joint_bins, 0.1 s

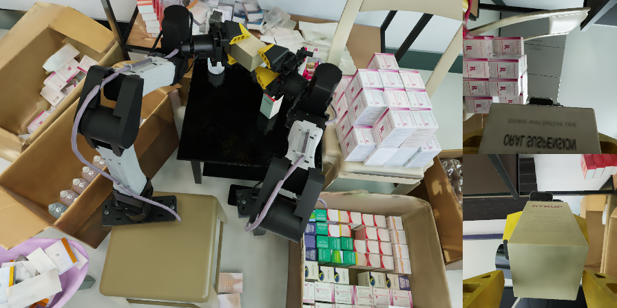R joints -27 55 23 30 -68 90, 285 -156 569, 75 66 0, -2 2 -100, 58. L joints -23 99 60 31 61 -87, 351 -120 562, 11 -99 -7, 8 -6 99, 45. Camera -245 -14 1202, 41 -7 -91, -9 -100 3

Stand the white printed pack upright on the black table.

116 124 132 117 124 127 154 127 128 127 128 127 129 111
